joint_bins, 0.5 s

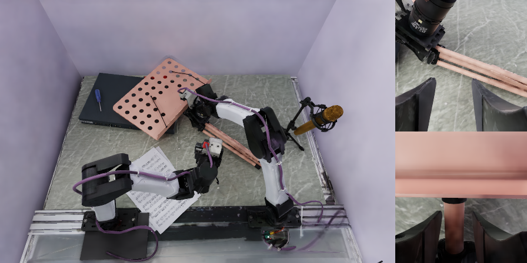R joints 31 125 90 -22 -14 -19, 426 -19 34, 34 48 -81, 81 -59 -2, 39. L joints -78 101 49 40 -63 -8, 233 -69 167, 96 -25 -10, -26 -97 -3, 44. Camera -178 7 959, 51 -3 -86, -2 -100 2

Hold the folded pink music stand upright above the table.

128 128 127 128 128 128 0 128 128 128 128 128 128 133
